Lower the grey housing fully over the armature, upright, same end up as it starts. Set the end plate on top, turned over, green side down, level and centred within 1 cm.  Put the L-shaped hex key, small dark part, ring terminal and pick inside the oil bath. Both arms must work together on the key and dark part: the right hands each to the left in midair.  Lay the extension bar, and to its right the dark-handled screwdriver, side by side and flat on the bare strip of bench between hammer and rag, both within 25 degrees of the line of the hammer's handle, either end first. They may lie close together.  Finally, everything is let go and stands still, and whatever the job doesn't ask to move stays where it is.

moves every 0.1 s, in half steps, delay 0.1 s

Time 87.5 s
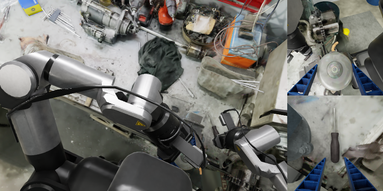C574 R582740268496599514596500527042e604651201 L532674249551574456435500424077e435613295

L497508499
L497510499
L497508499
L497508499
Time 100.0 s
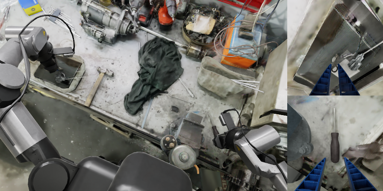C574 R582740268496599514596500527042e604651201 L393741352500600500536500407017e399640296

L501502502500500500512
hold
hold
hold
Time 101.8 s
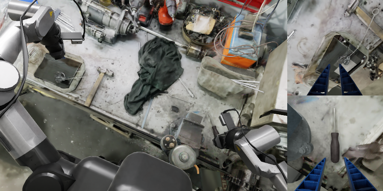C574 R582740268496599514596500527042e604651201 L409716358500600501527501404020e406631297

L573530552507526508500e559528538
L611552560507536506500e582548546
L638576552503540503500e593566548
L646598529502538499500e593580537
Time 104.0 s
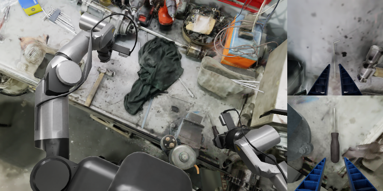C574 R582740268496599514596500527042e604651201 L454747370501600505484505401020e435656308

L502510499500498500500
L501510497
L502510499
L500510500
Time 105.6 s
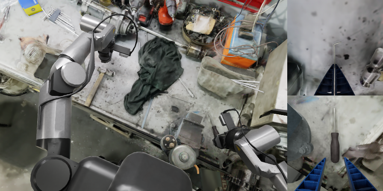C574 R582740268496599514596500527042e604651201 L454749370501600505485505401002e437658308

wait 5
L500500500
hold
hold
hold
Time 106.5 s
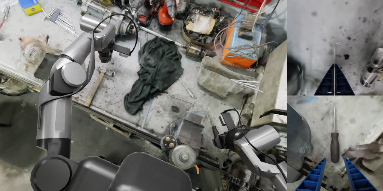C574 R582740268496599514596500527042e604651201 L454749370501600505484505401002e437657308

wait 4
L500472500
L500446500
L499426507504494498499
L499426507504490500499
L498454505
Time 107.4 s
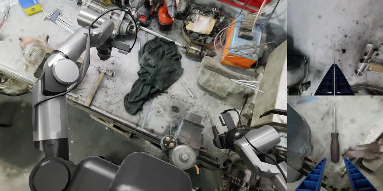C574 R582740268496599514596500527042e604651201 L454737370501600505489505401002e434651308

L500482506
L497496503
L497496503
L499496503
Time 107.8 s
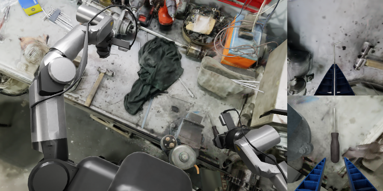C574 R582740268496599514596500527042e604651201 L454736370501600505489505401002e433648308

L498496505
L500496504
hold
hold
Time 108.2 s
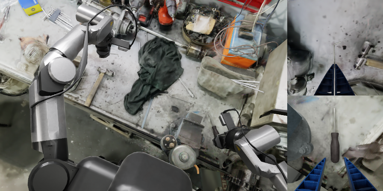C574 R582740268496599514596500527042e604651201 L454735370500600506489506401002e433648308

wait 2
L491496504501498502499e497496499
L464482513506490504498e484482498
L429464523512476508498e465462495
L395452524515464511499e452448487
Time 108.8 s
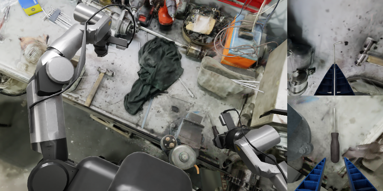C574 R582740268496599514596500527042e604651201 L446732373496599510498510401002e429644307

L370450515515456511499e440440479
L350454497516448507499e428436471
L342468474514442503499e419438462
L346486446509440501499e419450455
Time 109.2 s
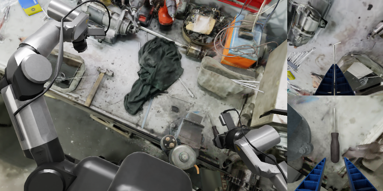C574 R582740268496599514596500527042e604651201 L416723373485597518534522409002e416633301

L365504428504440494498e422462452
L389520420503444490499e428474452
L417530419500452489499e439484456
L448530431498466490498e454492467
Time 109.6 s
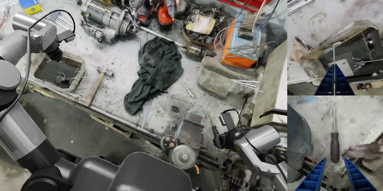C574 R582740268496599514596500527042e604651201 L392726357484598514569521431002e402626293

L474520459499478492499e474496478
L494506485500492496499e490498491
hold
hold
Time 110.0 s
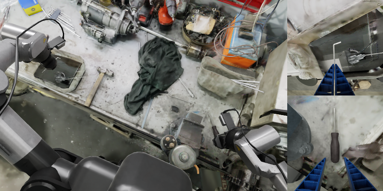C574 R582740268496599514596500527042e604651201 L389729351486598512576518437002e397625290

hold
hold
L500512500
L500524500
L499530498
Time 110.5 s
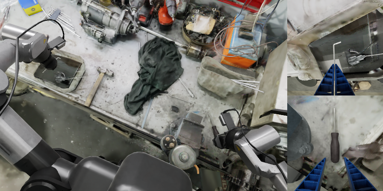C574 R582740268496599514596500527042e604651201 L389731351486598512576518438002e398626290

L500530500
L500530500
L500522500
L499522498
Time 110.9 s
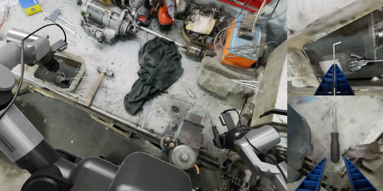C574 R582740268496599514596500527042e604651201 L389737351486598512576518438002e399629292

L500526500
L502530499
L500530500
L500528500
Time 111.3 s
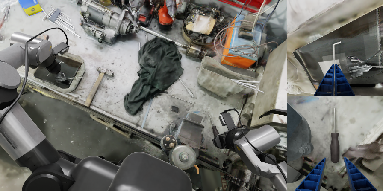C574 R582740268496599514596500527042e604651201 L389742351486598512576518438002e400631294

L500522500
L502510499500500500516
L500502500500500500516
L500500500500500500511
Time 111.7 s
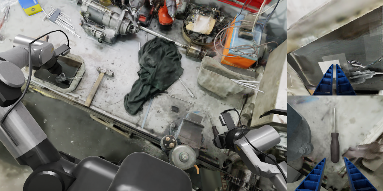C574 R582740268496599514596500527042e604651201 L389745351486598512576518438015e401633295

hold
hold
hold
hold
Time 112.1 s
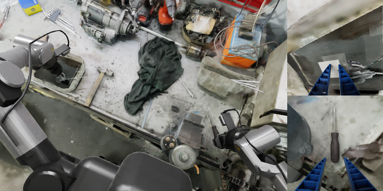C574 R582740268496599514596500527042e604651201 L389745351486598512576518438017e400631294

L501462502
L501426502
L504410505500498496529
L505410502497496493529
L502446506498498494515
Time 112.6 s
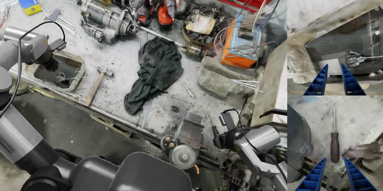C574 R582740268496599514596500527042e604651201 L389728350488599509577515438043e398627291

L503484507
hold
hold
hold
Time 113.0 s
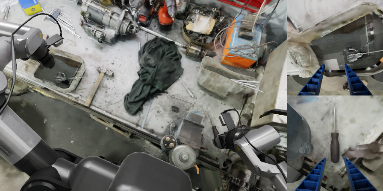C574 R582740268496599514596500527042e604652201 L389726351489599510578515439045e397626289

hold
R498512501
R499522503
R498530501
R501532502
R500532500
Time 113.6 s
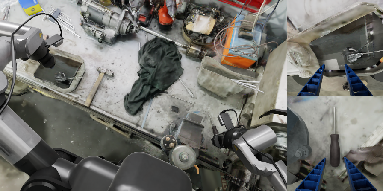C574 R581745270496599514596500527042e604654202 L389726351489599509578515439045e397626289

R500522500
R499510498500502500460
R500504500500502500460
R499502498500500500474
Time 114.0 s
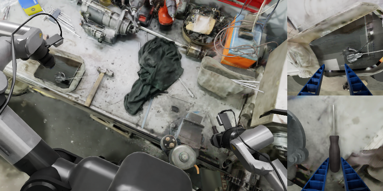C574 R581747270496599514597500526024e604656203 L389726351489599509578515439045e397626289

R499502498499500498477
R499502498499500498477
R499502498498500501477
R499458498500502504490
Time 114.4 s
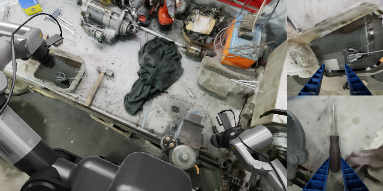C574 R581747270496599514597500526024e604654203 L389726351489599509578515439045e397626289

R498414501499504507490
R502390516504508509490
R496390521504512516490
R498392520504516520490
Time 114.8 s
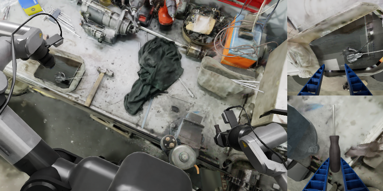C574 R579729270487598513597510520024e604648200 L389726351489599509578515439045e397626289

R498392522505518522490
R499392520505518522490
R498390520504518520490
R502434514504510509490
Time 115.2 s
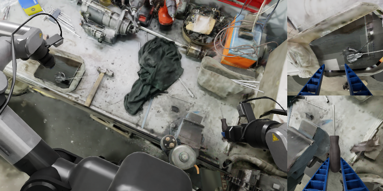C574 R577707273472595516596527508024e604642198 L389726351489599509578515439045e397626289

R504478509e498484496
hold
R504496500
R502496499
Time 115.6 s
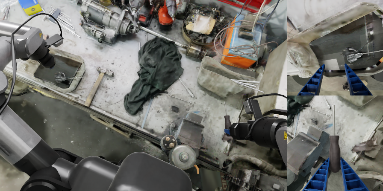C574 R577705274471594518596528507024e603640198 L389726351489599509578515439045e397626289

hold
hold
R491502510502502504490e500504506
R464510532505502511490e501516523
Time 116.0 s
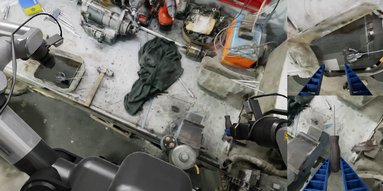C574 R577704274471594519596528507024e603641200 L389726351489599509578515439045e397626289

R426520561507502521490e501536545
R388524580507504532490e497554566
R359524593509506542490e490568575
R336518595507508549490e481578579
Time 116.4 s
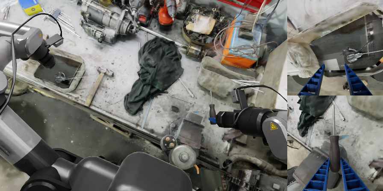C574 R556708291452584526588548506024e602650210 L389726351489599509578515439045e397626289

R321508591503510555490e471588581
R317494581500512558490e459590575
R327484569496514558490e451588565
R346476557493512552490e449580555
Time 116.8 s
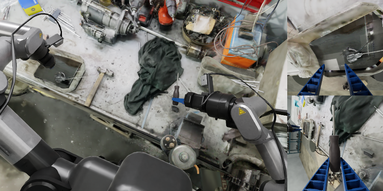C574 R520707309426558533561579498024e595667225 L389726351489599509578515439045e397626289

R371472544493510546490e451568544
R404474531493508535490e460550529
R444484516494506522490e474530515
R479494507499502509490e489512505
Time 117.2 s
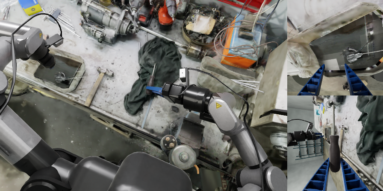C574 R499702316415539535539592491024e587677232 L389726351489599509578515439045e397626289

R496500502
hold
hold
hold
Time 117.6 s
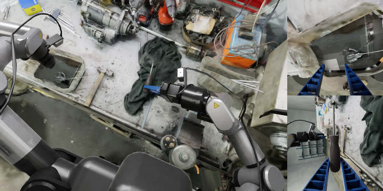C574 R499702316415539536538592491024e587678233 L389726351489599509578515439045e397626290

L529500501501498493500e499498498
L606500504503492475500e508496503
L706494502501484454500e518492508
L782474486495478440500e528490515
L817448452483476431500e532490515
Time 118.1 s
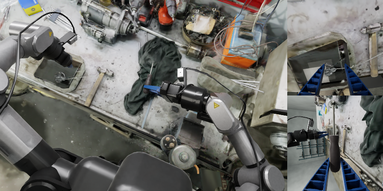C574 R499702316415539536538592491024e586679233 L428725351518598509586489450045e400624291

L815422418469478430500e532490515
L787404393460482439500e532492515
L730402382456486451500e529492512
L667414395462490466500e522492506
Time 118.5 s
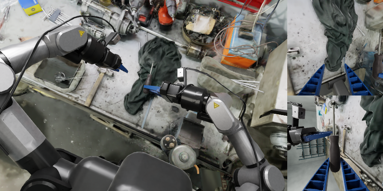C574 R499702316415539536538592491024e586679233 L488706330560580490576440474045e406623294

L593446432477494481500e512494504
L536478472493500492500e504498500
L507496495
hold
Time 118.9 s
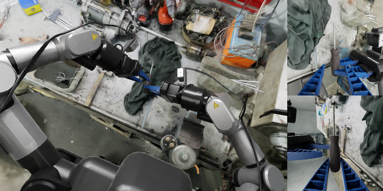C574 R499702316415539536538592491024e586679233 L499699321566573484571432482045e409622294

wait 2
L502502499
L506506498
L507508497
L507508497
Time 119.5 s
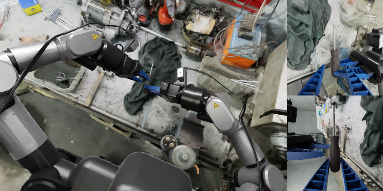C574 R499702316415539536538592491024e586679233 L500700321566573484571432483045e409622295

L506506498
L506506498
L506506498
L507508497
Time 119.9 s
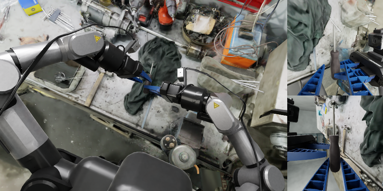C574 R499702316415539536538592491024e586679233 L501701321566573484571432483045e410622295

L507508497
L506506498
L506506498
L506506498
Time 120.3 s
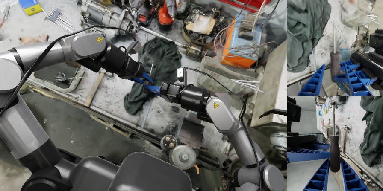C574 R499702316415539536538592491024e586679233 L502702321566573484571432483045e411623296

L506508498
L506506498
L503502497500500500460
L501500497500500500460
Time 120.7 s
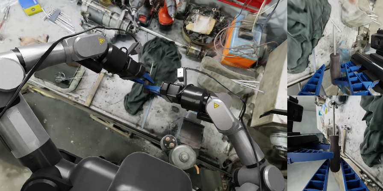C574 R499702316415539536538592491024e586679233 L503703320566573484571432483030e412623296

L500500500500500500470
L498500501500500500477
L498500501500500500477
L498500501500500500477
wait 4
R500500500500500500520
R500500500500500500520
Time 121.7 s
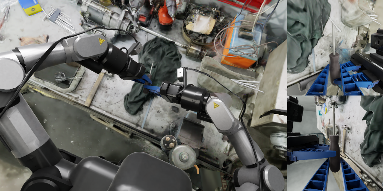C574 R499702316415538536538592491027e586679233 L503703320566573484571432483024e412623296

R500500500500500500515
hold
hold
hold
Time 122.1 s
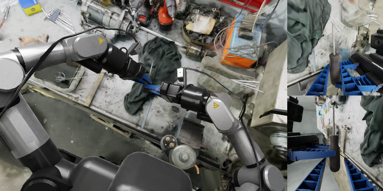C574 R499702316415538536538592491042e588678231 L503703320566573484571432483024e411623296

hold
R530476488
R561454475
R569450478502502499480
R556458479500502500480
R530478488500500500489
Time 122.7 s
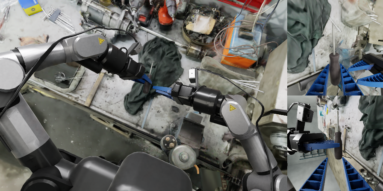C574 R510693311415538536537592491023e592674227 L503703320566573484571432483024e411623296

R510494498
hold
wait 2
L496512495502502504490e505498502
L480546482503506518490e519492503
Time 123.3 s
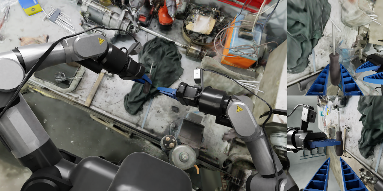C574 R512692311415538536538592491022e593673226 L503705320566574484572433483024e413622297

L455580469506510536490e536482505
L427600465510514550490e548474502
L402602471516516554490e556468499
L385588484520514554490e559464491
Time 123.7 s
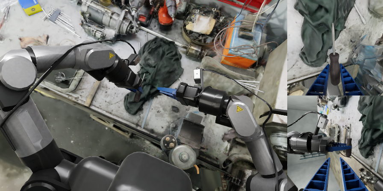C574 R512692311415538536538592491022e593673226 L488725314536592486588461472024e421618297

L379564500521514552490e557462487
L386538512521514545490e552466485
L409518516518510534490e539472484
L444506512512506519490e523482488
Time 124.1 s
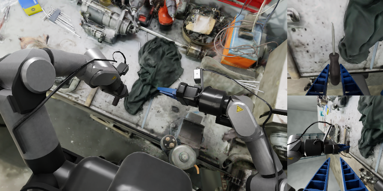C574 R512692311415538536538592491022e593673226 L465735315503600498592496461024e431612295

L478500505505502507490e508492494
L496498502
hold
hold
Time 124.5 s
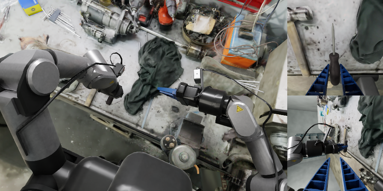C574 R512692311415538536538592491022e593673226 L462735316501600500592499460024e433611294

hold
L501510502
L501522502
L499530498
L499530498
L499520498
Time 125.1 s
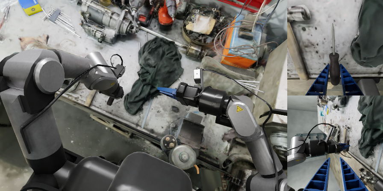C574 R512692311415538536538592491022e593673226 L462740316501600500592499460024e435613296

L498520501
L501526502e500524515
L500530500e498526516
L501530497
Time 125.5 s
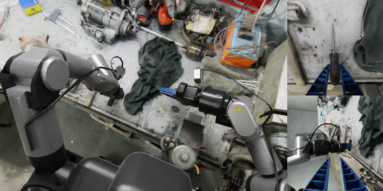C574 R512692311415538536538592491022e593673226 L462745316500600500592500460024e436617298

L500520500
L500508500498500501514
L503500501500500500512
L502500499500500500509
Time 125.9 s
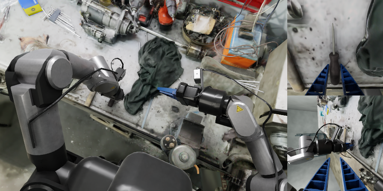C574 R512692311415538536538592491022e593673226 L462747316500600500592500460034e436619299

hold
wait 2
L500466500
L500430500
L508428503500498494495
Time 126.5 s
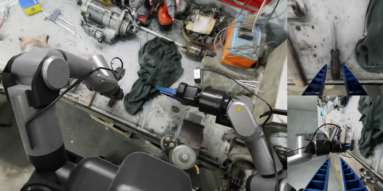C574 R512692311415538536538592491022e593673226 L461740316499600499592501460034e433616297

L507444501500496489495e440480479
L504470500500496494500
L504490500
hold
